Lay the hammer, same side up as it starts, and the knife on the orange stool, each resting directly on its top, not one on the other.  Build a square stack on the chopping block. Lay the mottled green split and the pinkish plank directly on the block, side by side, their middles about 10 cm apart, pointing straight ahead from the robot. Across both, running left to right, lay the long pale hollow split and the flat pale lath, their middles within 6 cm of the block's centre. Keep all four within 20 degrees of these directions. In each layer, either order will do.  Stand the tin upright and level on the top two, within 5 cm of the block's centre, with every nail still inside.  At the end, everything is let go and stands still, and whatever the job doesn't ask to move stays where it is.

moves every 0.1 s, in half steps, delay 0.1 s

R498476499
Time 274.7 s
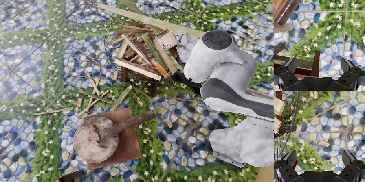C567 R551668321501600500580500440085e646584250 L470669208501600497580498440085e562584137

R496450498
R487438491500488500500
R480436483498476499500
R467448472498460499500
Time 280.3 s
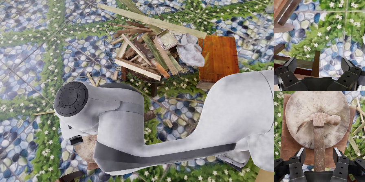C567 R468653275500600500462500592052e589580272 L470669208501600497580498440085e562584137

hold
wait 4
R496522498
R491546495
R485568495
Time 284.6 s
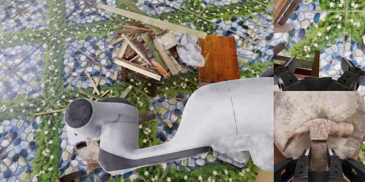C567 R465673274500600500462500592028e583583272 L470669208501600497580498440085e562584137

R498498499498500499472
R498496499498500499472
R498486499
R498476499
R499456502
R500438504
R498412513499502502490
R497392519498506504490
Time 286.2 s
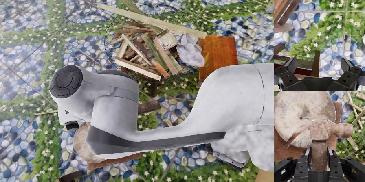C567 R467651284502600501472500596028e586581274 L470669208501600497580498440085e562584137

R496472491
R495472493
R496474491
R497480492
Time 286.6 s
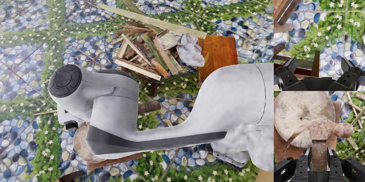C567 R467650284501600501473500596028e586581274 L470669208501600497580498440085e562584137

R498488495
R501496498
hold
R501504503
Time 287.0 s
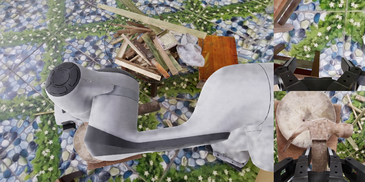C567 R466647283500600500473500596028e586581274 L470669208501600497580498440085e562584137

hold
hold
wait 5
R523502521500506500490
R545500539500514500490
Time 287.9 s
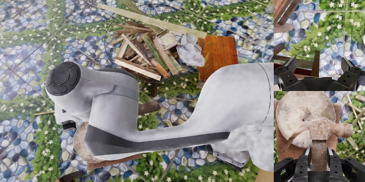C567 R466648283500600500473500596028e586581274 L470669208501600497580498440085e562584137

R545498539500514500490
R561494547499518502490
R570492551499520502490
R579492556501522503490
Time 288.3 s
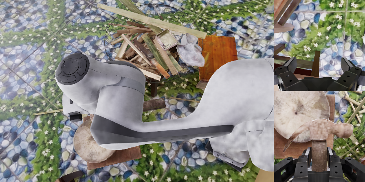C567 R472648289502600500480501598028e590580275 L470669208501600497580498440085e562584137

R584492560501524503490
R585492561500526504490
R584494560500526504490
R584494560502526505490
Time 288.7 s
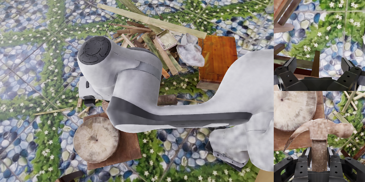C567 R482647298503600499492501600028e598577275 L470669208501600497580498440085e562584137

R582496560502526505490
R579496560502524505490
R579496560502524505490
R578496562504524506490
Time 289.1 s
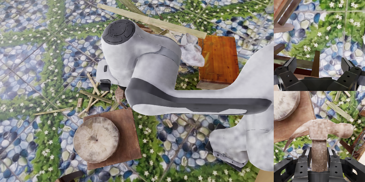C567 R493647307504600498503502600028e606576275 L470669208501600497580498440085e562584137

R577496561504526505490
R577494564504526505490
R577494564507526504490
R576494566507524504490
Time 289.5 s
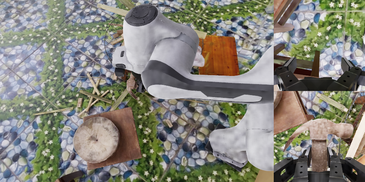C567 R505646317503600496517504598028e614575274 L470669208501600497580498440085e562584137

R580494568508524502490
R582494569508524502490
R582494569509524500490
R585494568509524500490
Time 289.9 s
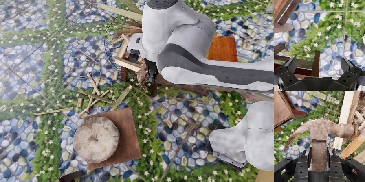C567 R516646327501600495529505595028e621575273 L470669208501600497580498440085e562584137

R585494568510524498490
R584494565510524498490
R586494564510524498490
R586494564508524497490
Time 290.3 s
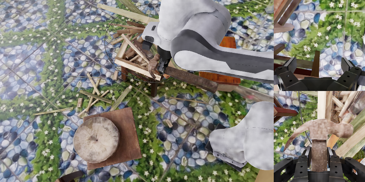C567 R527646336501600495541505591028e626576272 L470669208501600497580498440085e562584137

R574492553508520497490
R574492553508520497490
R576492554509522496490
R582492560509522496490
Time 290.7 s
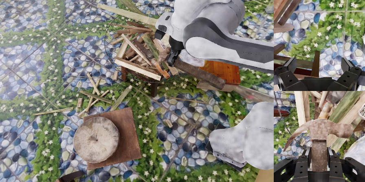C567 R537646345500600495551505586028e629576271 L470669208501600497580498440085e562584137

R587492562507524495490
R589492563507524495490
R587492562507524495490
R587494562507524495490
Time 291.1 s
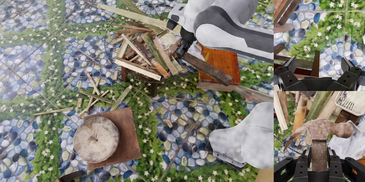C567 R546646353500600495560505580028e631577271 L470669208501600497580498440085e562584137

R585494561507524495490
R585492561507524495490
R585490561507524495490
R585488563507524495490
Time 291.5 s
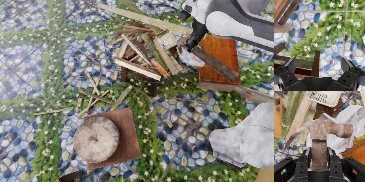C567 R558647362499600494569505572028e632577270 L470669208501600497580498440085e562584137

R584486565507524495490
R582484569508524493490
R581484570508524493490
R579486574508524493490
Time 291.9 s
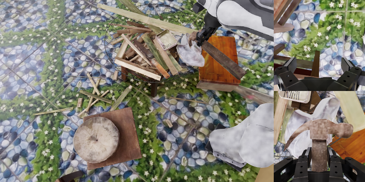C567 R572647370498600494579505562028e634577270 L470669208501600497580498440085e562584137

R580486577507524490490
R580488581507524490490
R579490583505526489490
R578492585505526489490
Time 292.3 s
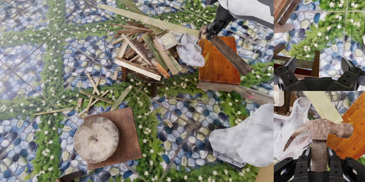C567 R584647378497600494586506551028e633577271 L470669208501600497580498440085e562584137

R577496586505526489490
R575504585505526489490
R573510586505528489490
R567524585505528491490
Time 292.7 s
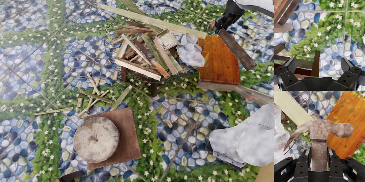C567 R596648387498600494592504540028e630577275 L470669208501600497580498440085e562584137

R561532583504528493490
R551546580504528493490
R547554575505526494490
R540564572505524496490
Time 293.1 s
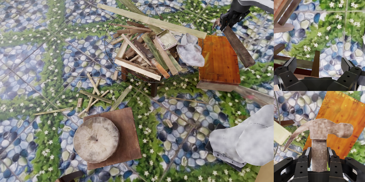C567 R606654395499600495596503527028e626576281 L470669208501600497580498440085e562584137

R534572566505522496490
R529578562503522495490
R526584556503522495490
R523590552503520495490
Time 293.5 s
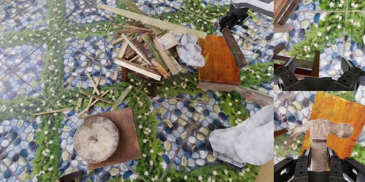C567 R611665402498600495599502516028e620577288 L470669208501600497580498440085e562584137

R522592549503520495490
R523594548503520495490
R524594546505520496490
R526594547504520497490
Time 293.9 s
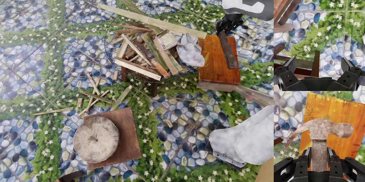C567 R613678407499600495600502506028e613579296 L470669208501600497580498440085e562584137

R526594547504520497490
R527594545502520496490
R527594545503518495490
R519570537503512495490
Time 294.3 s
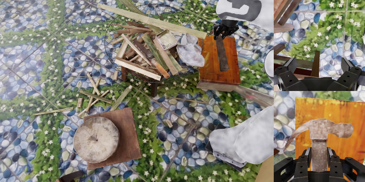C567 R616691412498600495600502494028e607583304 L470669208501600497580498440085e562584137

R514564534503508495490
R509556531504504497490
R507552530504504497490
R509542527
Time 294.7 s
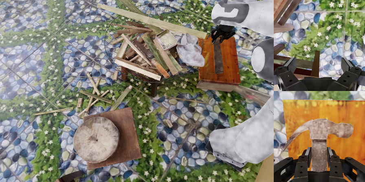C567 R618701414499600495599501489028e603586310 L470669208501600497580498440085e562584137

R508538524
R507532522
R507528522
R505526521
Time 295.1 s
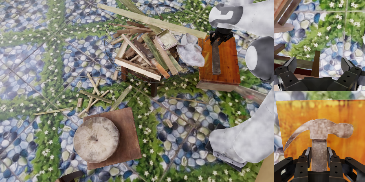C567 R618707414499600495599500486028e601588313 L470669208501600497580498440085e562584137

R506526519503498499490
R506526519
R506526519
R506522519
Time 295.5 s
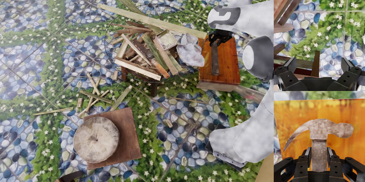C567 R618709415499600495599500485028e601589314 L470669208501600497580498440085e562584137

R506518519
R506512519503494499490
R506508519504494500520
R507506517504496500520
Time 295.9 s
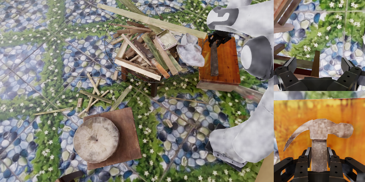C567 R618711415499600495599500485028e600590315 L470669208501600497580498440085e562584137

R505506516503496499520
R504510509500496500513
R503516499498496499505
R502518496
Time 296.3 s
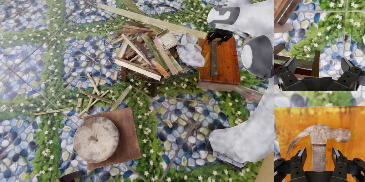C567 R619710417499600497599501487048e601591316 L470669208501600497580498440085e562584137

R502516496
R501510498
hold
hold
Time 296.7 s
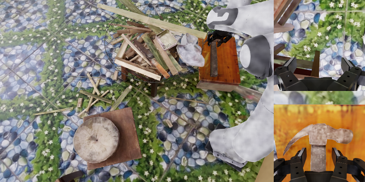C567 R619713417500600496599500488048e600591317 L470669208501600497580498440085e562584137

R500496500
R500496500
R500496500
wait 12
R497470496
R497444496
R494410490
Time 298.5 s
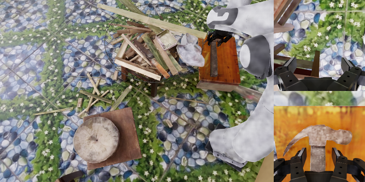C567 R619711418500600497599500488048e601591316 L470669208501600497580498440085e562584137

R488386483498496499500
R481372470498490499500
R475368460498486499500
R471370452498486499500
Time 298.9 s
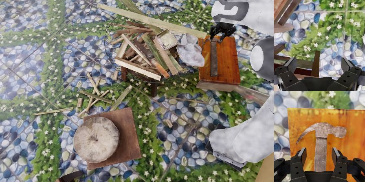C567 R617697417498600498600502491048e604586309 L470669208501600497580498440085e562584137

R471372447497486496500
R474376446497484496500
R474378446497484496500
R474380446499484497500
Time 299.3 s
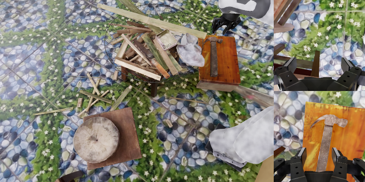C567 R612680413497600498600503499048e610581299 L470669208501600497580498440085e562584137

R473380448500484496500
R463384445500484496500
R453388442499484493500
R447406442499484493500
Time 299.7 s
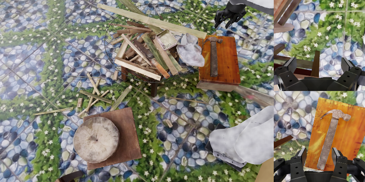C567 R605661405495600497599505511048e618577289 L470669208501600497580498440085e562584137

R443420440499484493500
R442440441500486491494
R443454444500488491494
R441468443502488492500
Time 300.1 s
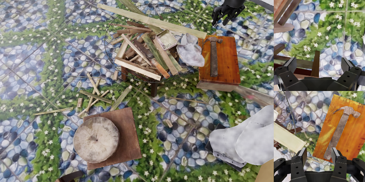C567 R595649397494600497598506521044e622576282 L470669208501600497580498440085e562584137

R440478442502488492500
R439490440502490492500
R439498440502490492500
R439502440502490492500
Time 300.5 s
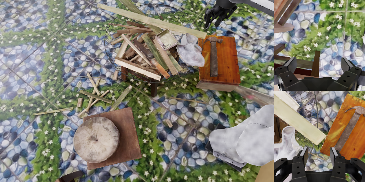C567 R582645390494600497596506529042e624576278 L470669208501600497580498440085e562584137

R439504440502490492500
R439506440502492492500
R439506440504492493500
R438506441504492493500
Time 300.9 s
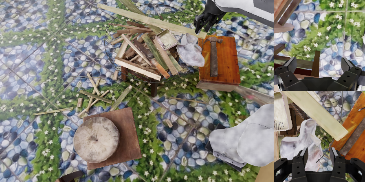C567 R570645382495600496593506535042e625576276 L470669208501600497580498440085e562584137

R439506444505490496500
R438506446505490496500
R435508447505492496500
R431508449504492497500
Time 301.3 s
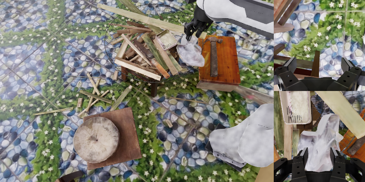C567 R559645374496600495590506542042e625576275 L470669208501600497580498440085e562584137

R429510450505492498500
R426510451504492500500
R424512450504492500500
R424512450504492502500
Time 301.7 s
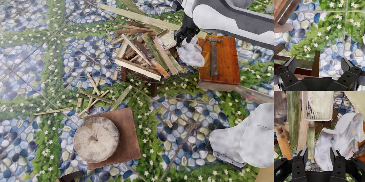C567 R548646367497600496587505549042e624576274 L470669208501600497580498440085e562584137

R423514452504494502500
R447512468
R451514473503498499500
R455514479503498499500
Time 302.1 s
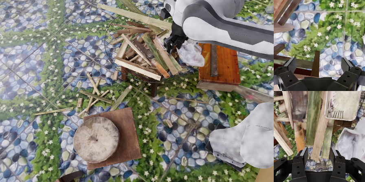C567 R537646359496600497584505554042e623576274 L470669208501600497580498440085e562584137

R454514481
R461514485503500499500
R465512489
R469512491501502498500
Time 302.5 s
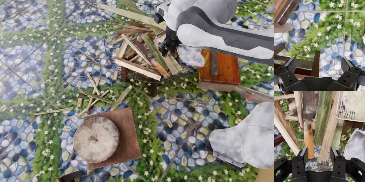C567 R532647355496600497582505557042e622575274 L470669208501600497580498440085e562584137

R471510494
R473508495503502499500
R472506497
R472506497503502499500
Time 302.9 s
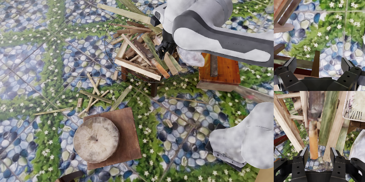C567 R529648353496600496581505558042e621575275 L470669208501600497580498440085e562584137

R472506497
R476506499
R480504503
R485504508
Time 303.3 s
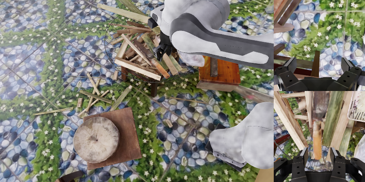C567 R527648351496600496580505559042e620575275 L470669208501600497580498440085e562584137

R487502509
R488502510
R488502510
R489502508
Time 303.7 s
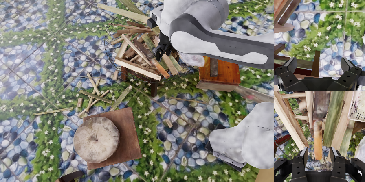C567 R526648351496600497581505559042e620575275 L470669208501600497580498440085e562584137

R493502505
R495502504
hold
hold
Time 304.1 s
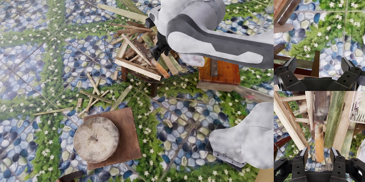C567 R525648352496600497582505557042e618575276 L470669208501600497580498440085e562584137

R504498500
R504498500
R504500500
R504500500
R504500500
R504500500
R504500500
R504500500
R504500500
R504500497
R504500497
R499522502499498502500
R496546507498496504500
R492566512497496505500
R492576512495496506500
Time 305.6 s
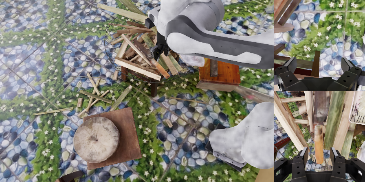C567 R524650353496600498582505557042e618575276 L470669208501600497580498440085e562584137

R490574511493496505500
R490554506493498505500
R489544504495498506500
R488536501495498506500
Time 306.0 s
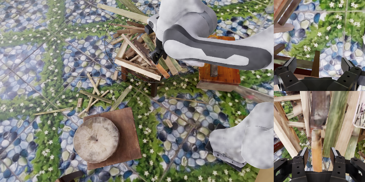C567 R524659355496600497581505558042e616575277 L470669208501600497580498440085e562584137

R489534499495498506500
R492532498495498506500
R492532498495498504500
R494530499495498504500
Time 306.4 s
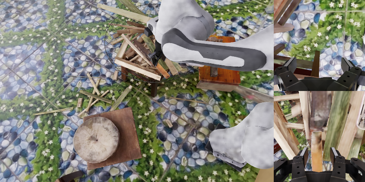C567 R524663355495600497581506558042e615576278 L470669208501600497580498440085e562584137

R491530500495498504500
R491530500495498504500
R491524500495498504500
R494518499495498504500
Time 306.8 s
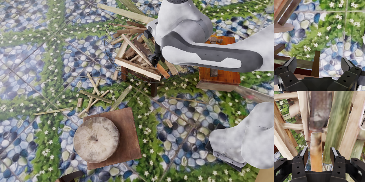C567 R524666355495600497581506558042e614576278 L470669208501600497580498440085e562584137

R494514499495500504500
R494510499495500504500
R494510499495500504500
R494510499495500504500
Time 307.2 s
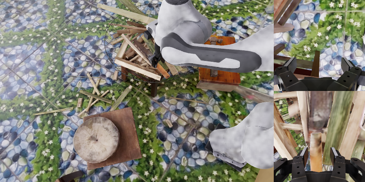C567 R524667355495600497581506558042e614576278 L470669208501600497580498440085e562584137

R494510499495498504500
R496508500
R496504500
R496500498
